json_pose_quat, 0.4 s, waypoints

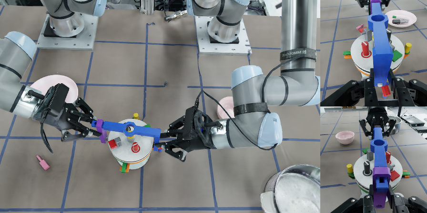R 591 -133 170, 11 81 -58, 99 -12 1, 26. L 617 52 151, -13 -79 -60, -99 17 -1, 27. Camera 876 14 801, -50 5 -86, 1 100 5
{"right": {"position": [0.591, -0.133, 0.170], "rotation": [0.301, -0.663, -0.590, -0.349], "gripper": 0.026}, "left": {"position": [0.617, 0.052, 0.151], "rotation": [0.340, 0.574, -0.686, 0.291], "gripper": 0.027}}

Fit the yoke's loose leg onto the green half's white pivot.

{"right": {"position": [0.591, -0.127, 0.170], "rotation": [0.303, -0.663, -0.590, -0.348], "gripper": 0.000}, "left": {"rotation": [0.340, 0.574, -0.685, 0.292], "gripper": 0.000}}
